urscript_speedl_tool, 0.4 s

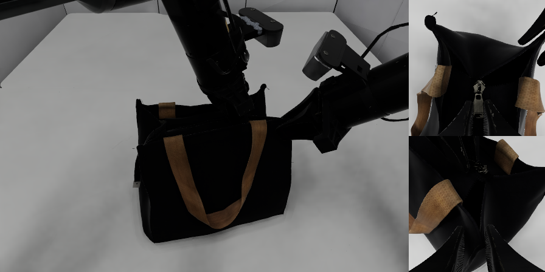R 122 269 303, -62 71 32, 46 0 89, 16. L 44 262 330, 32 94 12, 37 -1 -93, 8. Camera 447, 0 69 72, 100 0 0

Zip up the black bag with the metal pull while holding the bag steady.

speedl(in_tool([0.000, 0.000, 0.000, 0.00, 0.00, 0.00]), a=5) # right
rq_move(255) # right
speedl(in_tool([-0.002, -0.002, 0.000, 0.00, 0.00, 0.00]), a=5) # left
rq_move(255) # left
